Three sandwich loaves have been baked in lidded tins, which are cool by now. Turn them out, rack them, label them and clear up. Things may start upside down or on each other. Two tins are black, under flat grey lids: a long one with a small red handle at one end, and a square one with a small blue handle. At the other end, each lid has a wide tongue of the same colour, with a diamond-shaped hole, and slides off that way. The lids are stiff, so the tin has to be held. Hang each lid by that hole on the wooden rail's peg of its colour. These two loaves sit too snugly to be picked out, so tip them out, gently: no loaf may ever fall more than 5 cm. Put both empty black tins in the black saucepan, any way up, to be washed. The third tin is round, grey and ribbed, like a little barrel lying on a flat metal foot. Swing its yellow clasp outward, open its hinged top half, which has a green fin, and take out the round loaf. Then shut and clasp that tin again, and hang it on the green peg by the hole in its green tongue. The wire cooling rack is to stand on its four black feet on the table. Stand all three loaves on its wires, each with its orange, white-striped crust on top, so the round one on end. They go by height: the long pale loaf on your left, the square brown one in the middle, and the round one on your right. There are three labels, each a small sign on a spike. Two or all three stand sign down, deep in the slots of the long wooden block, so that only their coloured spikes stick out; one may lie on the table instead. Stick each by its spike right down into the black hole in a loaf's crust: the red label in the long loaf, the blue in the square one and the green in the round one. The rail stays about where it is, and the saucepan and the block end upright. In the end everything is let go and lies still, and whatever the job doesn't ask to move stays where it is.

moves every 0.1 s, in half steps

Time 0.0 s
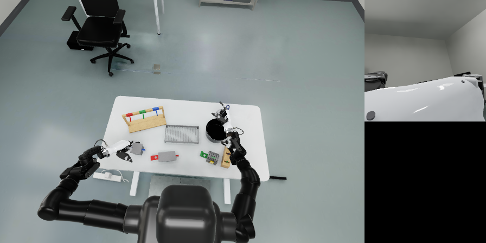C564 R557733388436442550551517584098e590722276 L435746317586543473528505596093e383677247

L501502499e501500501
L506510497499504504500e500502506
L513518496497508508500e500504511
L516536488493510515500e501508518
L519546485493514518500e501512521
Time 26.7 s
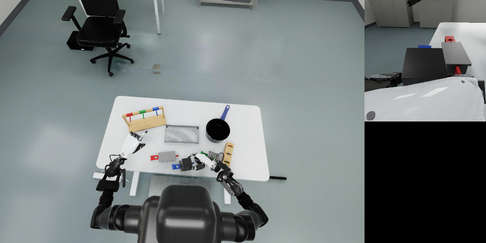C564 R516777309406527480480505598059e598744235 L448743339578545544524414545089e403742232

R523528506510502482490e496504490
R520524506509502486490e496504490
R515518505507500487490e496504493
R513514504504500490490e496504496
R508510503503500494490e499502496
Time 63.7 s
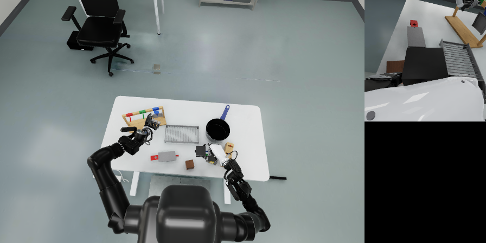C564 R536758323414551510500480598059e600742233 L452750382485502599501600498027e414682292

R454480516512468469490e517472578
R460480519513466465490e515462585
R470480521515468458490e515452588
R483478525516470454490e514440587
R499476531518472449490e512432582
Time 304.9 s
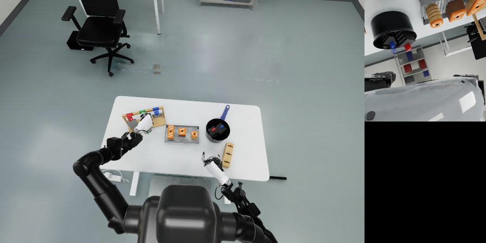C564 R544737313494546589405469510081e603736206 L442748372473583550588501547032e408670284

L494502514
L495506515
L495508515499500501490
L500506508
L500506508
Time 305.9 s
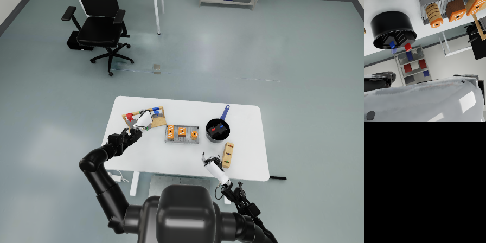C564 R544737313494546589405469510081e603736206 L440750378472582550588501547032e411672287

L498504507
L499504504
L499504504
L500504506
L498502507
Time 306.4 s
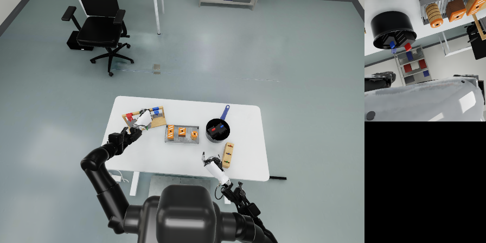C564 R544737313494546589405469510081e603736206 L439750380472582549588501547032e412673288

L500504506
L498504507
L500504506
L500506503
L501508501
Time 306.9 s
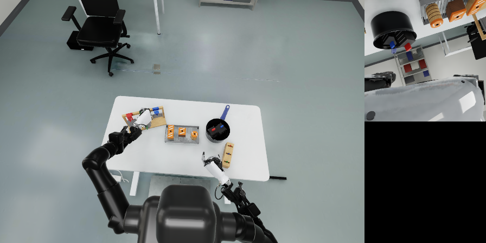C564 R544737313494546589405469510081e603736206 L439751381472582549588501547032e413674289

L501508501
L503506500
L501502499
hold
hold
L501502499497500500528
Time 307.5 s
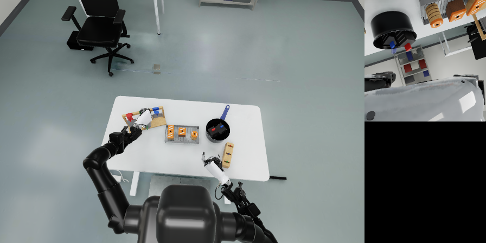C564 R544737313494546589405469510081e603736206 L439752381472583549588501547033e413675289

L501500499497500500528
L501500499500502500518
L501500499500500500505
hold
hold
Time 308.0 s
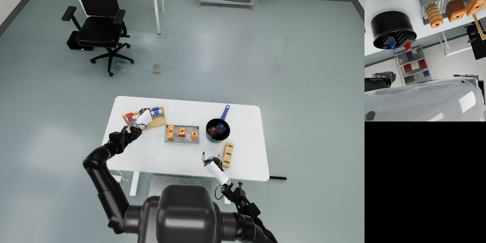C564 R544737313494546589405469510081e603736206 L439752381472583549588501548050e413675289

hold
L500486497
L501468496
L499454499500500500475
L499454499500500500475
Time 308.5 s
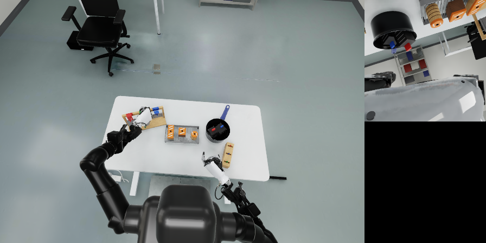C564 R544737313494546589405469510081e603736206 L440747381473583548588502547042e412672288

L497470500503500500490
L497490500
hold
hold
hold
hold
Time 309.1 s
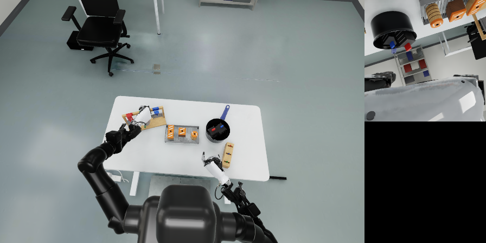C564 R544737313494546589405469510081e602736206 L440743381473583549588501547030e412670286

hold
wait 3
R508508509499506499500e494506500
R538532530492522491500e480520502
R574560554483540486500e463538505
R605580563478552485500e449548510
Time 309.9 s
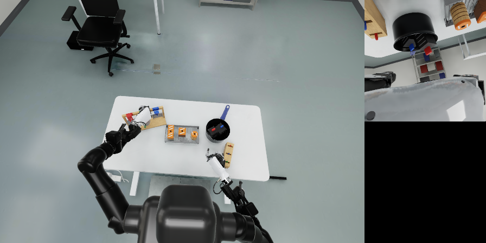C564 R556746320516554583407480531081e598740207 L439743381473583549588501547030e411670286

R619594555469560488500e439552514
R618602533463562494500e435550518
R596596510463554502500e437544519
R568582496470542506500e447532517
R537550495481526507500e464520512
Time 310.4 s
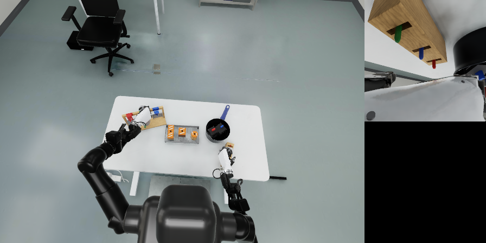C564 R580769325549572549430499571081e585750210 L439743381473583549588501547030e411670286

R511520497493510504500e484508507
hold
hold
hold
hold
R500500500500502500460
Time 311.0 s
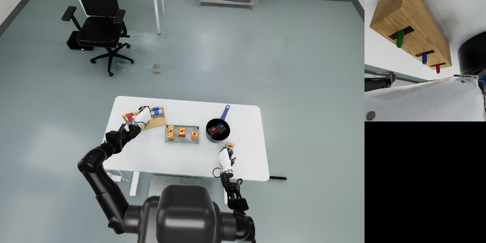C564 R582772325550574545434500575069e583751211 L439743381473583549588501547030e411670286

R500500500500500500460
R496500501500500500475
R499500501500500500492
hold
hold
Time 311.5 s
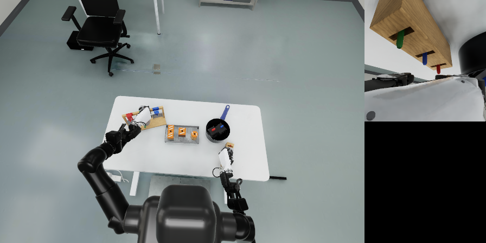C564 R582772325550574544434500575031e582751211 L439743381473583549588501547029e411670286

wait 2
R501512501
R504524504
R501520501
R499516501
R500516503
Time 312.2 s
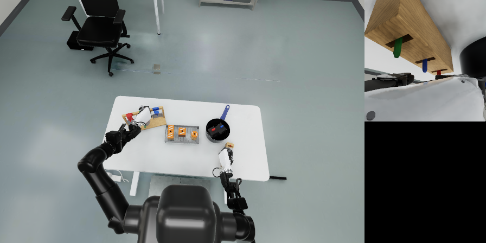C564 R583776325550574544434500575031e582752211 L439743381473583549588501547029e411670286

R501518501
R500514503500498500500
R499514501
R500514503
R499514501
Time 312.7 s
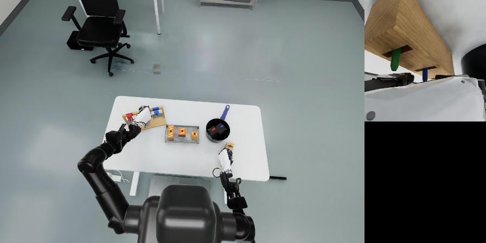C564 R583780326550574545433500574031e582752211 L439744381473583549588501547029e411670286

R499506501500500500472
R497502500500500500472
hold
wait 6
R500478500
R500458500
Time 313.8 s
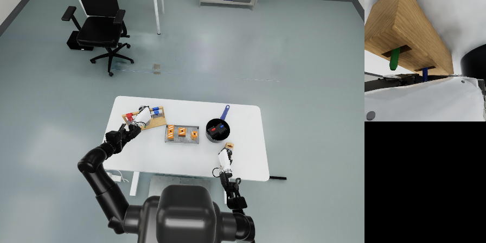C564 R583778326550574544433501575006e582752212 L439744381473583549588501547029e411670286

R501444501
R503444503
R503442503
R503442503
R503464503
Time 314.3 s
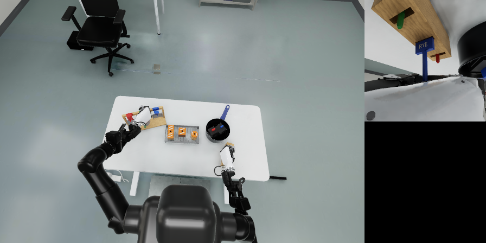C564 R583765326550574544433500574006e585751213 L439744381473583549588501547029e411670286

R503486503
hold
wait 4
R493490498504498490498 L506494497499502499500
R486480500509496480498 L511490492496504496500
R477480500509494480498 L513486490497504494500
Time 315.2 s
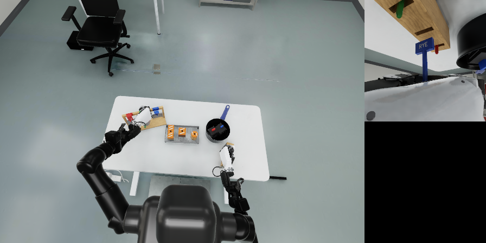C564 R582762326556567549432503573006e585751213 L441743379475584548589501545029e411669286

R477482500512494478498 L517488489497504491500
R476484498513494473498 L520492486495506491500
R480496497507494482498 L513494490497504494500
R480496497507494482498 L513492490497504494500
R477490497512492472498 L517492486496504493500
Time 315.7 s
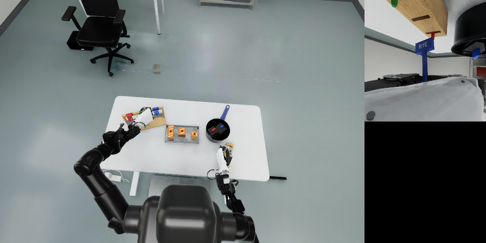C564 R577757326566548558430511571006e585750211 L444741376482587546591497542029e409668284

R480496497509494480498 L513494490497504494500
R482496495507494482498 L514494489497504494500
R479490495510492476498 L517494486496506493500
R482496495507494482498 L514494489497504494500
R483496497509494480498 L513494490497504494500
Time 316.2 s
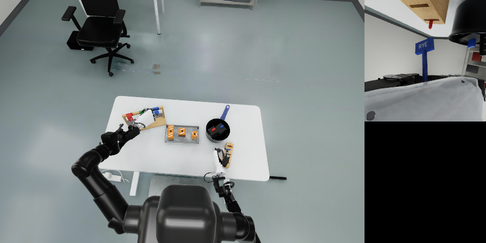C564 R572754325570529565429518568006e586749210 L448741373488589544592493538029e408667283

R479490495512492475498 L519492485496506493500
R482496495506494480498 L514494489497504494500
R482494495509494480498 L514492489497504494500
R477488494512492475498 L519492485496506493500
R482494495507492482498 L514492489497504494500
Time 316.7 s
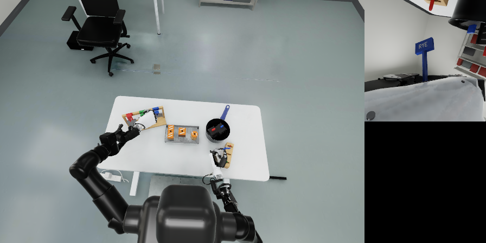C564 R567751324569508571429526566006e588749210 L452739370495591542593490534029e407667281

R482494495509492480498 L513492488497504494500
R477490497513490473498 L517492483497506491500
R482494498509492480498 L514492489496504493500
R483492497509492480498 L513494488496504493500
R477488494513490476498 L519490485499506493500
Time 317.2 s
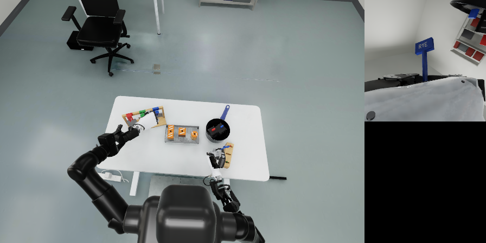C564 R563748323563487576431533564006e591747211 L456738366502592539594485531029e405666280

R482494495510494482498 L513492488497504494500
R482494495509494480498 L514492486497504494500
R476490495512490475498 L517490483496506493500
R483494497510492482498 L516492488497506494500e486508494
R483494497510492482498 L514492489499504496500e485510493
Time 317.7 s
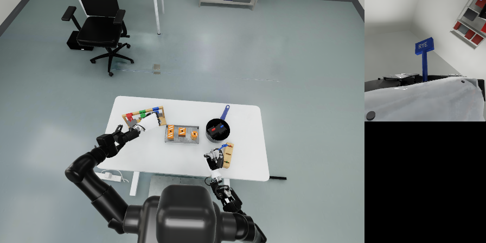C564 R558745322554468577434540563006e593747213 L460736363509593537594480526029e404667279

R477490494515490475498 L509500480494504494500
R485494495510492482498 L510498485497504494500
R485496495510492482498 L513494488497504494500
R477492494515490475498 L519492482496506493500
R483496497510494482498 L514492486497504494500
